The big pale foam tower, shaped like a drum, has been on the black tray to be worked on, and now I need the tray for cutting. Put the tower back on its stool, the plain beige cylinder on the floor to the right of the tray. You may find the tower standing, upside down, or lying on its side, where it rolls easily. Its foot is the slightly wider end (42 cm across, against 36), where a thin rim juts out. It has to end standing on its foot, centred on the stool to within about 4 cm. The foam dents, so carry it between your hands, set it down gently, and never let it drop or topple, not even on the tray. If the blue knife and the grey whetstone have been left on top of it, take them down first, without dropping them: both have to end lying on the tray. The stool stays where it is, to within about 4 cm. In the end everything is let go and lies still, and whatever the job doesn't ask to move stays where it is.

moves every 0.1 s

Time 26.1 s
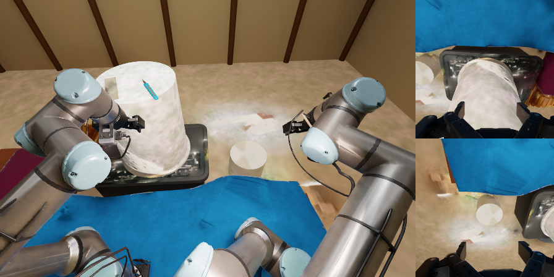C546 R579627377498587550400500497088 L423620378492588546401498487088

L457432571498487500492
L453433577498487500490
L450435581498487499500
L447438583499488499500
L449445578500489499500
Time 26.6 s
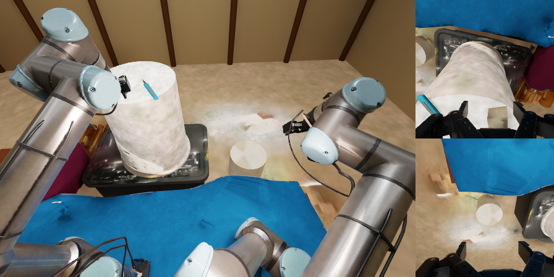C546 R579627377498587550400500497088 L412602399487589543403498475078

L451451573501491498500
L459465559502493499500
L466478548502495499500
L477488532502497499500
L486494520
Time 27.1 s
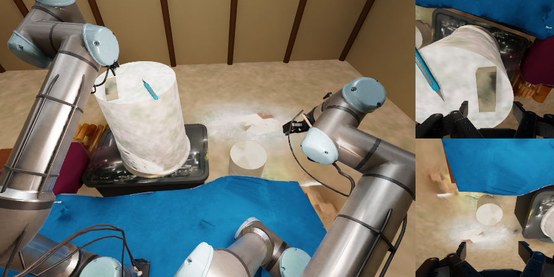C546 R579627377498587550400500497088 L399590418484589543406499467077

L492497511
L496499506
L498499503
hold
hold
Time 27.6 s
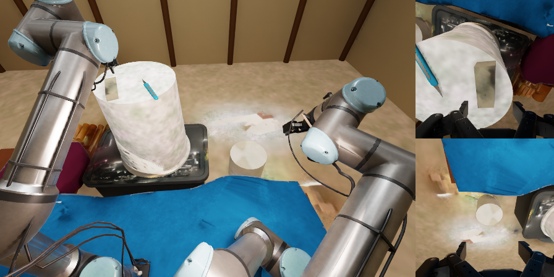C546 R579627377498587550400500497088 L398590420485589544406500467077

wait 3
L501510503
L502520506500499500500
L502533509500497500500
L501542511500495500500
L500544511500495500500
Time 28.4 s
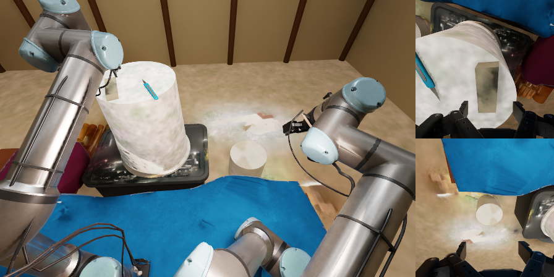C546 R579627377498587550400500497088 L398596423484589543406500465077

L499545511500495500500
L499538509500497500500
L499532507
L499523504
L499516503
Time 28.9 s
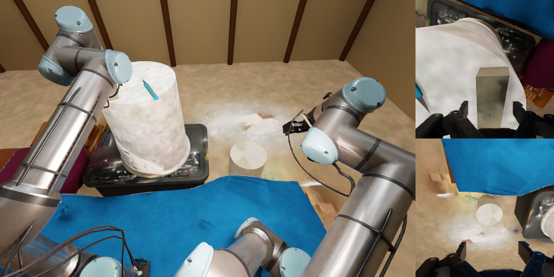C546 R579627377498587550400500497088 L398607425483589543407500462077

L499510501
L499506500
L499503499
hold
hold
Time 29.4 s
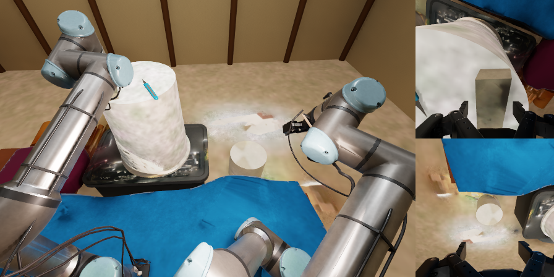C546 R579627377498587550400500497088 L398609426483589543407500462077

L499500499500500500460
L499500499500500500460
L500500500500500500460
hold
L500500500500500500460
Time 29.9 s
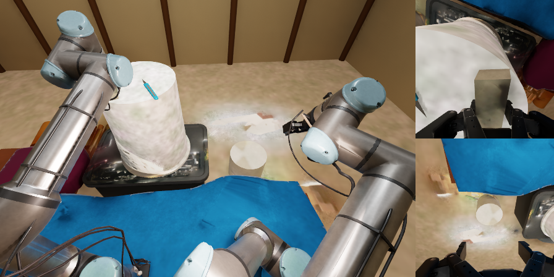C546 R579627377498587550400500497088 L398609426483589543407500462050

L500500500500500500460
L500500500500500500460
L500500500500500500460
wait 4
L500495500
L500490500
L500480500
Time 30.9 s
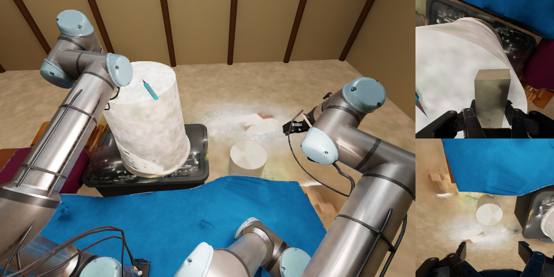C546 R579627377498587550400500497088 L398608425483589543407500462050

L500471501
L500470501
L500470501
L500478500
L500485500
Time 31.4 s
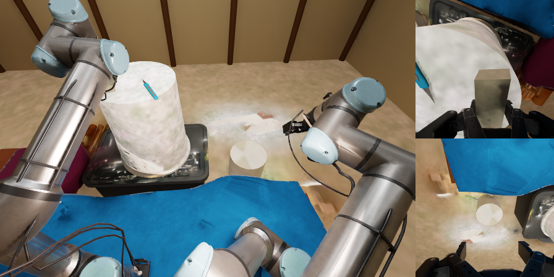C546 R579627377498587550400500497088 L398600426483589543407500462050

L500492500
L500496500
hold
hold
hold
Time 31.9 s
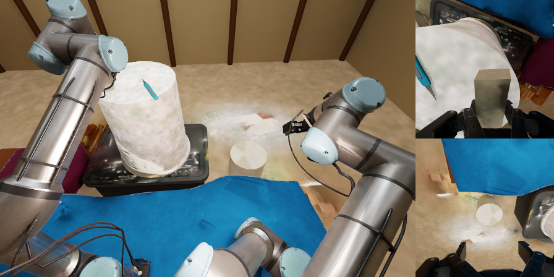C546 R579627377498587550400500497088 L398599425483589543407500462050

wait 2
L492495496501498500490
L484489491502497500490
L464487480504493499490
L445484469506489498490
L428496461506485497490
L417509457506483496490
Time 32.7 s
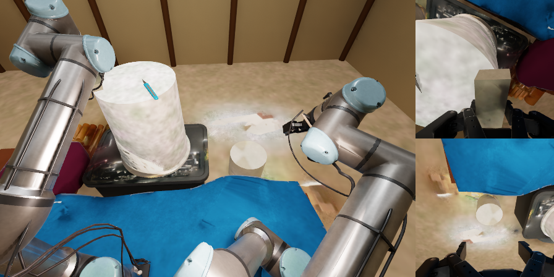C546 R579627377498587550400500497088 L386596420480587545411503455049

L415529457505481496490
L415546459503481496490
L421564465501481496490
L427576469500482495490
L436587475499483495490
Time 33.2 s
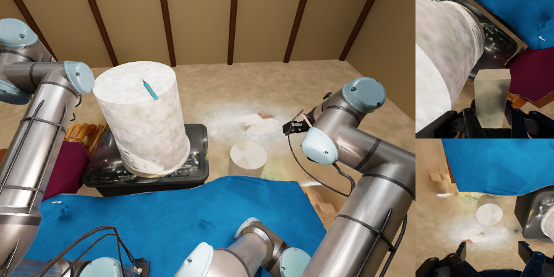C546 R579627377498587550400500497088 L361610409475587542421508439049

L443594478498484495490
L450599482497485496490
L456603484496486496490
L462607486495487496490
L466609487495488497490
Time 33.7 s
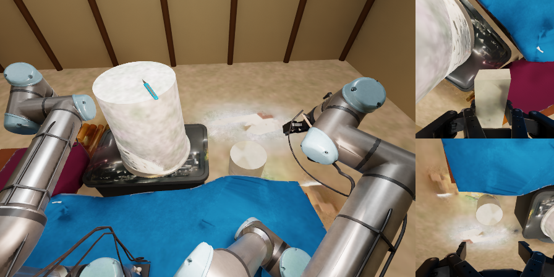C546 R579627377498587550400500497088 L346640404473590535432509427049

L472611489494488497490
L476612490494489498490
L481613492494489498490
L485614493495490499490
L490614497495490500490
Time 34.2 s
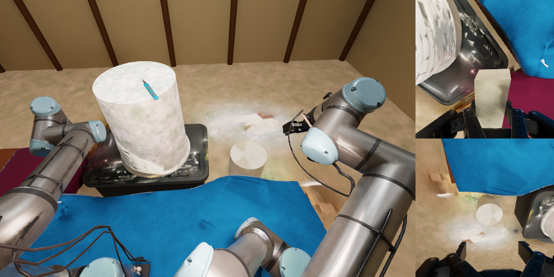C546 R579627377498587550400500497088 L339673402472592527441505419049

L494614500496491502490
L500613507497491504490
L506612513498492505490
L511605520500493507490
L514598525501494508490
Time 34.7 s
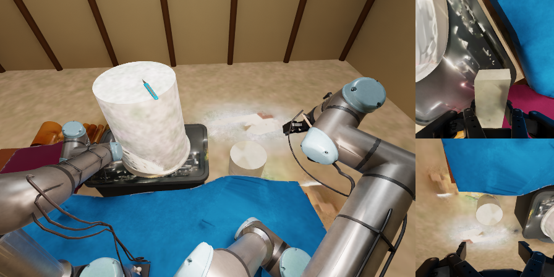C546 R579627377498587550400500497088 L339707405466592521449501414049

L514583525502496507490
L513571522503497506490
L510556516502498504490
L507545510502499503490
L504531505
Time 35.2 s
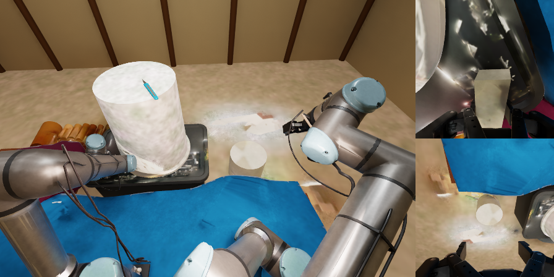C546 R579627377498587550400500497088 L342727411460589522451500413049

L503519502
L502511500
L501505500
L501503500
L500501500
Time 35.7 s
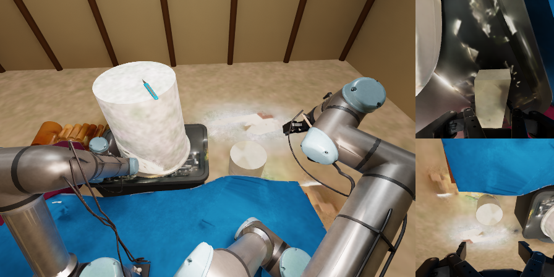C546 R579627377498587550400500497088 L343731412460589523451500413049

hold
L500500499500500500531
L500500499500500500531
L500500499500500500531
L500499500500500500531
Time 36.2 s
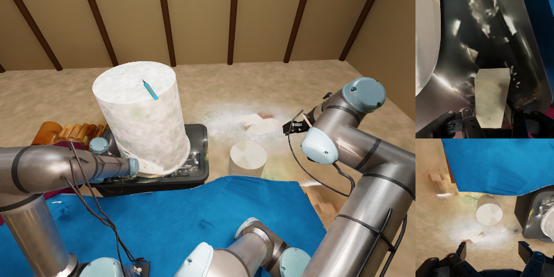C546 R579627377498587550400500497088 L343731412460589523451500413061

L500499500500500500527
L500499500500500500511
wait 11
L499489498
L497477496
L493455488500498499500
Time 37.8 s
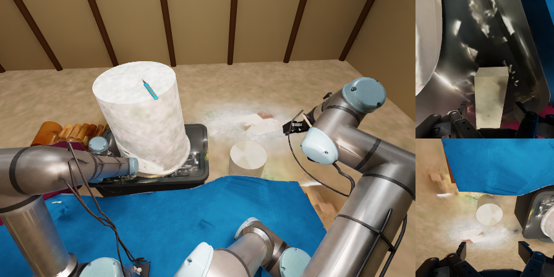C546 R579627377498587550400500497088 L343728411460589523451500413080

L489436479
L488419472500497498476
L489407468501498499476
L494399467502499499476
L499394468504499500490
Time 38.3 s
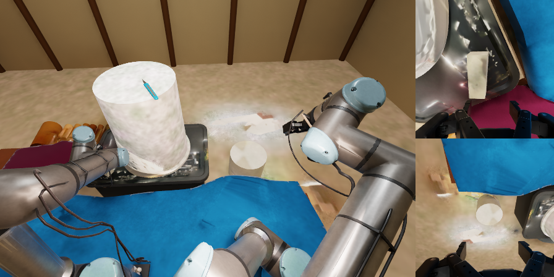C546 R579627377498587550400500497088 L340705404460589522453501412062

L507391471505501500488
L513390474506501501500
L520390478506503502500
L525390482507504502500
L530391485507505503500
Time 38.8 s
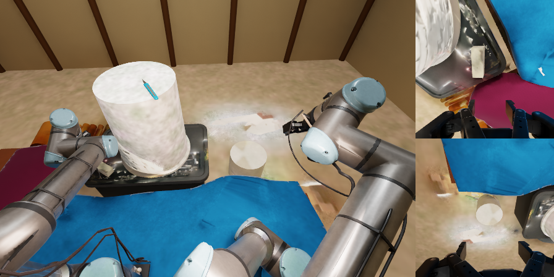C546 R579627377498587550400500497088 L343675398460587528452505412056

L535392487507506503500
L540393490508507504500
L544395491508507504500
L548397493508508505500
L551398495508509505500
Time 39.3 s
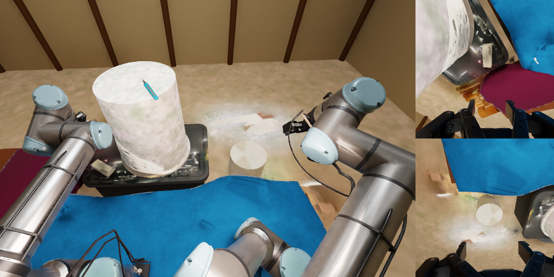C546 R579627377498587550400500497088 L356640394459583538445511417056

L556401497508510505500
L560403500508511505500
L565407504508512505500
L569410507507513506500
L575416513507514506500
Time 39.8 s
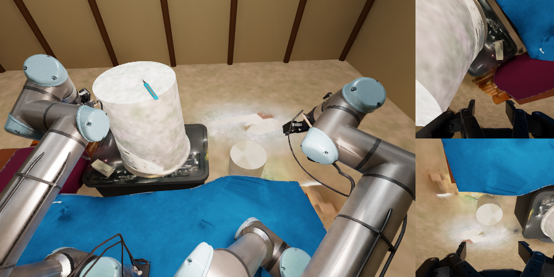C546 R579627377498587550400500497088 L374611395460577550435514425056

L580422517506514507500
L586432523506515507500
L591440528505515508500
L596453532504515509500
L600463535503514509500
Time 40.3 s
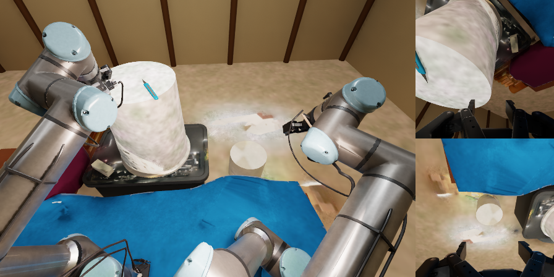C546 R579627377498587550400500497088 L400591402462571560424513437056

L603477537502514510500
L606487538501513510500
L600499536500512510500
L594507534500510510500
L575514528500508508500
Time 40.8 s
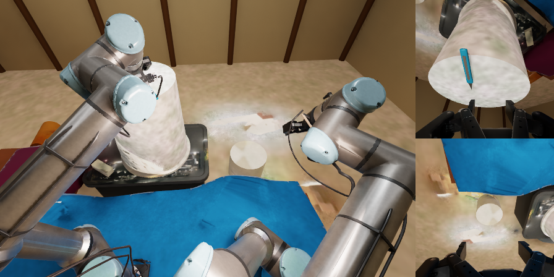C546 R579627377498587550400500497088 L430587412464566566415506448056

L559517523500506507500
L539515516500504505500
L524510510500502503500
L513507506
L506504503
